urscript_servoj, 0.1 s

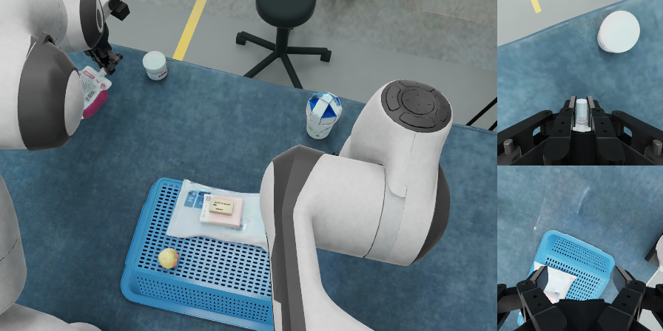R joints -3 -43 18 -159 18 116 22, 302 -150 282, -2 6 -100, -90 -44 -1, 77. L joints -3 28 17 -115 -16 143 1, 593 395 91, 3 -1 -100, -36 -93 0, 13. Camera 18 -76 1033, 40 10 -91, 24 -97 0
servoj([-0.0487, -0.7480, 0.3192, -2.7812, 0.3062, 2.0302, 0.3755]) # right
rq_move(23) # right
servoj([-0.0546, 0.4967, 0.3028, -2.0129, -0.2730, 2.5020, 0.0153]) # left
rq_move(217) # left

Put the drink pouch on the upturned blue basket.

servoj([-0.1096, -0.7665, 0.2523, -2.7763, 0.2335, 1.9938, 0.3123]) # right
servoj([-0.0961, 0.4003, 0.3470, -2.0359, -0.2015, 2.4018, -0.0572]) # left
rq_move(254) # left
